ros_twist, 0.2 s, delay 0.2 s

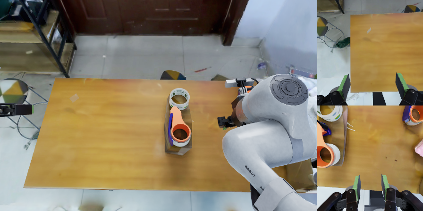R 362 -253 275, 21 0 -98, 12 -99 3, 43. L 348 406 398, 49 -1 -87, 0 -100 1, 88. Camera 69 -10 954, 47 1 -88, 2 -100 0

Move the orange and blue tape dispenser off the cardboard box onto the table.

right_twist: {linear: {x: 0.013, y: 0.121, z: -0.079}, angular: {x: -0.02, y: 0.22, z: 0.10}}
right_gripper: {position: 0.044}
left_twist: {linear: {x: 0.000, y: 0.000, z: 0.000}, angular: {x: 0.00, y: 0.00, z: 0.00}}
left_gripper: {position: 0.088}
